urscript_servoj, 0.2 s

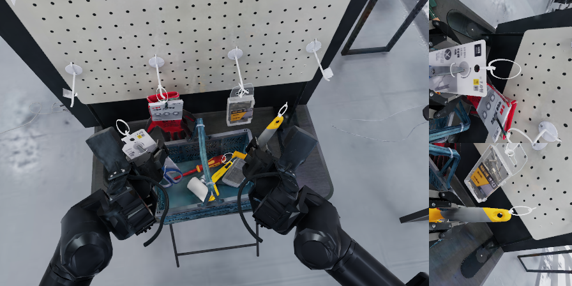R joints -7 -30 33 -116 -74 7 -65, 496 -166 256, 81 -10 -57, -38 -84 -39, 22. L joints -13 22 -28 -114 75 34 67, 512 103 270, 78 -2 -63, 20 -94 28, 74. Camera 213 -21 920, 42 -6 -91, -13 -99 0
servoj([-0.1238, -0.5304, 0.5841, -2.0295, -1.2959, 0.1171, -1.1298]) # right
rq_move(203) # right
servoj([-0.2315, 0.3793, -0.4853, -1.9945, 1.3073, 0.5861, 1.1700]) # left
rq_move(78) # left

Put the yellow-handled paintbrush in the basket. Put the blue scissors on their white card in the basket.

servoj([-0.1214, -0.4962, 0.5941, -1.9858, -1.3064, 0.1069, -1.1214]) # right
rq_move(229) # right
servoj([-0.2346, 0.3404, -0.4906, -1.9553, 1.3222, 0.5744, 1.1760]) # left
rq_move(109) # left
